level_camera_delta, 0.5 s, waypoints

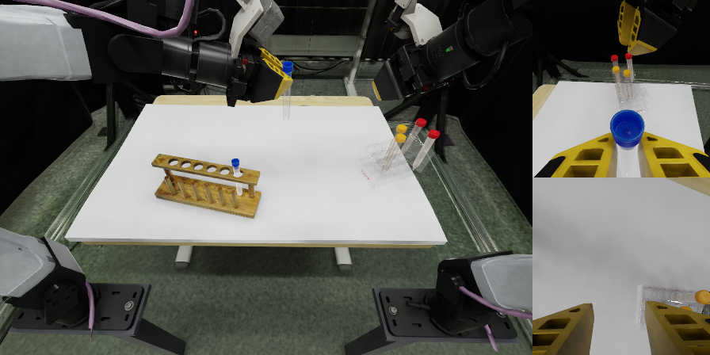R 210 218 393, -31 78 54, 88 2 48, 33. L 25 188 369, 93 32 19, 17 9 -98, 12. Camera 466, -1 75 66, 100 1 0

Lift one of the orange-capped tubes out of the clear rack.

R589583548506581499501 L390557484489504504494
